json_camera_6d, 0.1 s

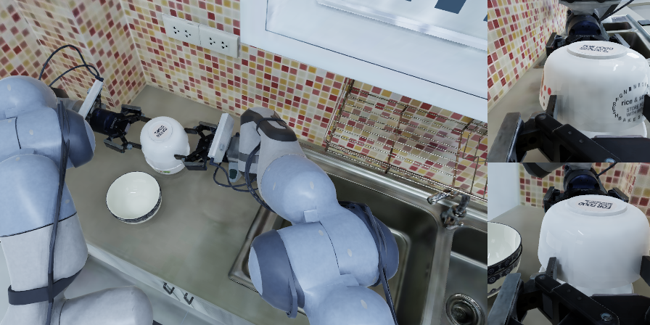R -192 -58 1019, -95 -13 30, 25 -88 40, 88. L -290 -85 1025, 96 28 1, -25 87 -42, 88. Camera 962, 0 -53 -85
{"right": {"position": [-0.192, -0.058, 1.019], "rotation": [-0.206, -0.453, -0.867, 0.251, -0.881, 0.401], "gripper": 0.088}, "left": {"position": [-0.290, -0.085, 1.025], "rotation": [0.128, -0.403, -0.906, -0.245, 0.872, -0.423], "gripper": 0.088}}

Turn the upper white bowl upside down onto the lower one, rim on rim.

{"right": {"position": [-0.226, -0.048, 1.014], "rotation": [-0.161, -0.556, -0.815, 0.204, -0.827, 0.524], "gripper": 0.088}, "left": {"position": [-0.261, -0.081, 1.048], "rotation": [0.151, -0.488, -0.860, -0.255, 0.821, -0.510], "gripper": 0.088}}
